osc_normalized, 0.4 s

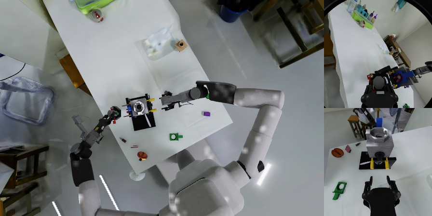R 432 -83 118, 25 66 -71, 93 -37 -1, 54. L 544 203 119, 36 -81 -46, -45 -59 67, 40. Camera 352 -34 1318, 5 -2 -100, -55 -84 -1

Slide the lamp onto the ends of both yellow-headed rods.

[0.000, 0.000, 0.000, 0.000, 0.000, 0.000, -0.52, 0.001, 0.034, 0.058, -0.364, 0.236, 0.078, 1.00]
